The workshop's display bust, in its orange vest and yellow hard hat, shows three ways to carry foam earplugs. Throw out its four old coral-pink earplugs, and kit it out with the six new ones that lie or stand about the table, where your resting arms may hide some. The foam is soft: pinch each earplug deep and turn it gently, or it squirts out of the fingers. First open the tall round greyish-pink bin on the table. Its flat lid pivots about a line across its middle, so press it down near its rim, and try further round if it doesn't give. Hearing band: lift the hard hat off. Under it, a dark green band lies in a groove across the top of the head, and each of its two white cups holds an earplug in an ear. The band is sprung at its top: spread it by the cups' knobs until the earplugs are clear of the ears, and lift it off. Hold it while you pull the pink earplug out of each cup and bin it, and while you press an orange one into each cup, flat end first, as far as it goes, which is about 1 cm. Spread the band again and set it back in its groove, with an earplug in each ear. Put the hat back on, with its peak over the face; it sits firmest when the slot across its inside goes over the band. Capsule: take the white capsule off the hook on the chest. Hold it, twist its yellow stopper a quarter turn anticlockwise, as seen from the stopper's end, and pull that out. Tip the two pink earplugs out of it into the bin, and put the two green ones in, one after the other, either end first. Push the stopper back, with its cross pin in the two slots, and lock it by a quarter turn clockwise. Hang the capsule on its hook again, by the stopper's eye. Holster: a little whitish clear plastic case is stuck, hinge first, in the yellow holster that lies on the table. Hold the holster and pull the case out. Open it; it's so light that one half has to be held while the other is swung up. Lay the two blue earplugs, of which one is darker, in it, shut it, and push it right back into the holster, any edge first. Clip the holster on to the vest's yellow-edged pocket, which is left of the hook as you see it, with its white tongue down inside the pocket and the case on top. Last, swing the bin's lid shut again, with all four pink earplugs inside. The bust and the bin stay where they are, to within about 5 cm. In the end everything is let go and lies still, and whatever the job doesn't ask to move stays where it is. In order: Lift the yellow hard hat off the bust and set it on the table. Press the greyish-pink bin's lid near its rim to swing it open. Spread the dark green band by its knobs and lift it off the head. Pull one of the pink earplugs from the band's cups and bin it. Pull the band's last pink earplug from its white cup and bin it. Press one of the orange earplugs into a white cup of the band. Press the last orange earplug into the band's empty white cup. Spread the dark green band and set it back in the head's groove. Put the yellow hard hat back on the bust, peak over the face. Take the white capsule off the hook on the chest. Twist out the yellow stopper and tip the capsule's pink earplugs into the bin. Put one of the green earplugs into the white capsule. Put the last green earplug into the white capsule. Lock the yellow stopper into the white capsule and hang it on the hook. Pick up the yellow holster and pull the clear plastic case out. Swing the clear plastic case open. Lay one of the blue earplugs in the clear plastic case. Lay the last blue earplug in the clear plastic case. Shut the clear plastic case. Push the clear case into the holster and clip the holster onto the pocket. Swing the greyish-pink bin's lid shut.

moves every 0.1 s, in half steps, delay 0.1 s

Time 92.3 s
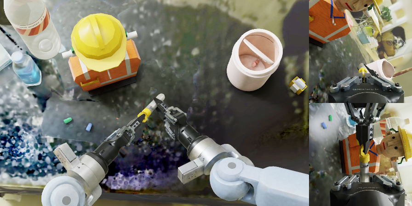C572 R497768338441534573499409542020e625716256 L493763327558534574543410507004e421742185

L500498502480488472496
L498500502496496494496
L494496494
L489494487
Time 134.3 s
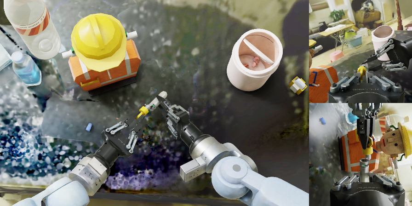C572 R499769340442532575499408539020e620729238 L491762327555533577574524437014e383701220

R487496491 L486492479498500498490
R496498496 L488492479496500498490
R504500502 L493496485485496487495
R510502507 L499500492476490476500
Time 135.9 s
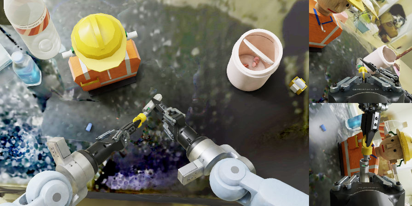C572 R496768338439531573500408540020e620729238 L490759323564541565562422489005e381701211

R510504507 L496502500467484465496e507518485
R508504505 L498502498465484465496
R506504504 L500502500470488472496
R504502502 L502504504478492476496
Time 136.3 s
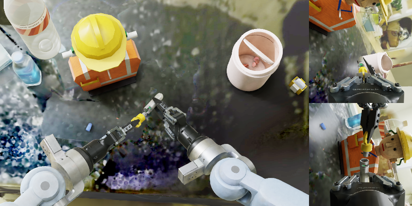C572 R497768338440532574500408539020e620729238 L489759322567541562543410513005e382703210

L507508509487496487496
L509510515496498496496
L507506509
L502502504
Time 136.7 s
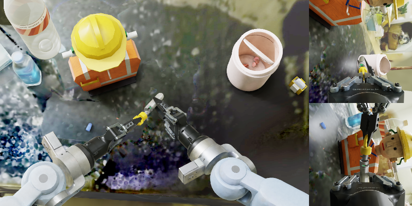C572 R497768339440532574500408539020e620729238 L491760324568540561535409521005e383705211

hold
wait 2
L500502502504496498496
L498504504508494499496
L500510496508496499496
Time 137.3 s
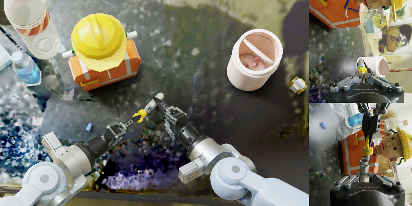C572 R497768339440532574500408539020e620729238 L490760325567538564534408519005e383706211

L500508496508496497496
L500508496
L500508496
L502502498
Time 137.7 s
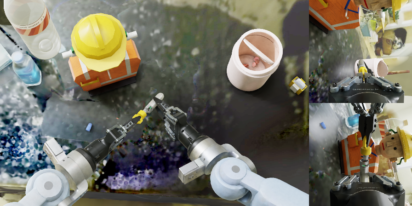C572 R497768339440532574500408539020e620729238 L490761325566534567532407516005e384707209

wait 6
L500502498
L502504496
L504504500
L506504504
L505504508
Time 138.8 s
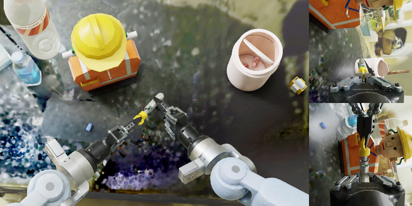C572 R497768339440532574500408540020e620729238 L491762325566534567532407516005e384708209

L503504510
L503504508
L505504508
L505504510
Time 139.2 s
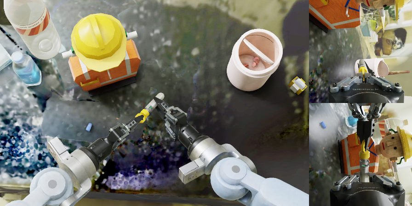C572 R497768339441532574500408540020e620729238 L492762327566534567532407516005e385709211

L505504508
L502502504
hold
hold
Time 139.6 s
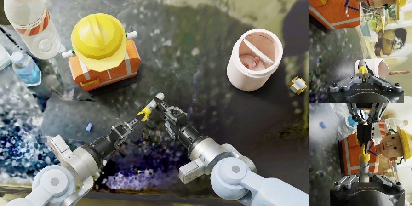C572 R497768339441532574500408540020e620729238 L493763328566534567532407516005e386710212

hold
L500500502507504511496
L500500502516508521496
L500498500520512526496
L500498500520512528496
L500498500520512528496
